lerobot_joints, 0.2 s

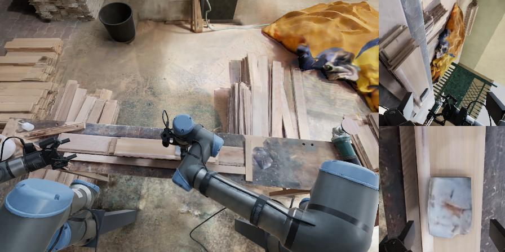R joints -27 -114 -91 -65 90 -28, 404 14 120, 0 0 -100, 100 1 0, 87. L joints -14 -71 -135 -121 44 38, 342 515 214, 57 -74 -36, 55 1 84, 87. Camera 154 -26 1013, 38 3 -92, 7 -100 0
{"right_j1.pos": -27.0, "right_j2.pos": -113.6, "right_j3.pos": -91.5, "right_j4.pos": -65.0, "right_j5.pos": 90.2, "right_j6.pos": -28.3, "right_grip.pos": 100, "left_j1.pos": -13.6, "left_j2.pos": -71.4, "left_j3.pos": -134.8, "left_j4.pos": -121.2, "left_j5.pos": 43.8, "left_j6.pos": 38.5, "left_grip.pos": 100}

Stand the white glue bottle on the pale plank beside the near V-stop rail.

{"right_j1.pos": -26.9, "right_j2.pos": -110.6, "right_j3.pos": -86.3, "right_j4.pos": -72.9, "right_j5.pos": 90.2, "right_j6.pos": -28.3, "right_grip.pos": 100, "left_j1.pos": -13.6, "left_j2.pos": -71.4, "left_j3.pos": -134.8, "left_j4.pos": -121.2, "left_j5.pos": 43.8, "left_j6.pos": 38.5, "left_grip.pos": 100}
